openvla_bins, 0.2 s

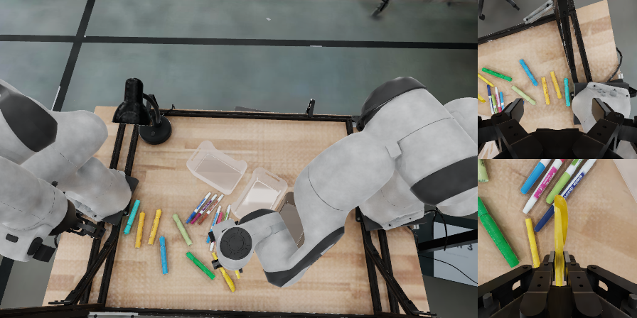R -21 318 936, -5 42 91, 92 -33 20, 9. L -360 159 679, -2 42 91, -95 -29 11, 85. Camera 1043, 2 -42 -91

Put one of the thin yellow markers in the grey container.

129 128 129 128 128 128 0 128 128 128 128 128 128 255
